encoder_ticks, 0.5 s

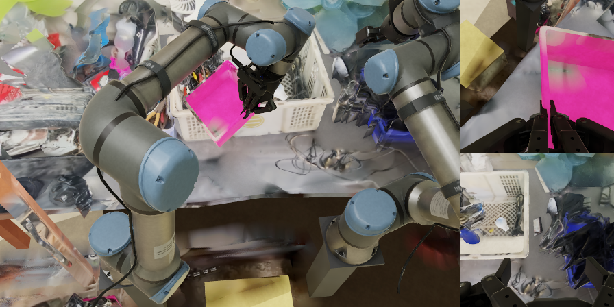R joints -71 -53 -111 -77 81 15, 375 -385 444, 50 0 -87, 1 -100 0, 88. L joints -131 -101 -84 -109 101 -175, 294 -35 288, -15 40 -90, 77 62 15, 4. Camera -403 75 1211, 53 -5 -85, -9 -100 0
1238,1441,785,1175,2971,2219,88,554,901,1095,812,3202,52,4

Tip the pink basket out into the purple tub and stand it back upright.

1238,1441,785,1175,2971,2219,88,379,923,1049,748,3300,214,0
